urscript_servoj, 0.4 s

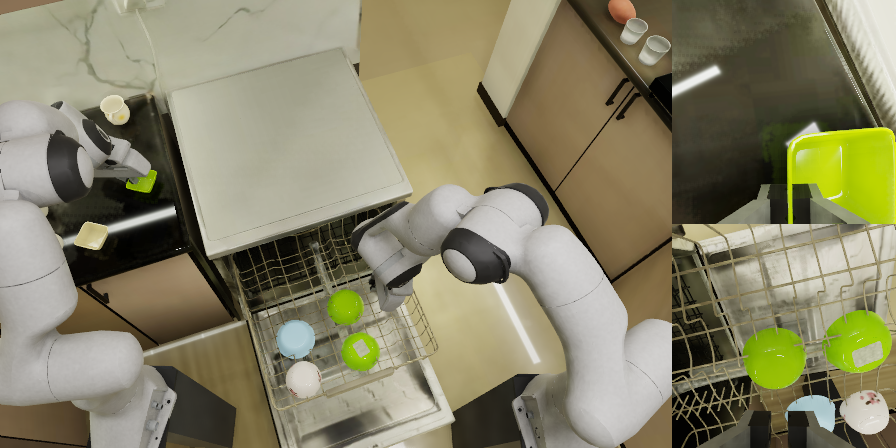R joints 40 62 9 -107 93 163 80, 342 -81 -167, -14 44 -89, -99 -15 8, 9. L joints 8 38 8 -111 -32 135 97, 562 595 26, -7 -32 -94, -18 -93 33, 2. Camera -155 1 1207, 45 2 -89, 3 -100 -1
servoj([0.7021, 1.0827, 0.1519, -1.8603, 1.6259, 2.8465, 1.3920]) # right
rq_move(224) # right
servoj([0.1391, 0.6706, 0.1323, -1.9366, -0.5615, 2.3648, 1.6853]) # left
rq_move(248) # left

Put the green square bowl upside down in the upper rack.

rq_move(215) # right
servoj([0.1013, 0.5622, 0.1762, -1.9825, -0.5499, 2.2998, 1.6389]) # left
rq_move(255) # left
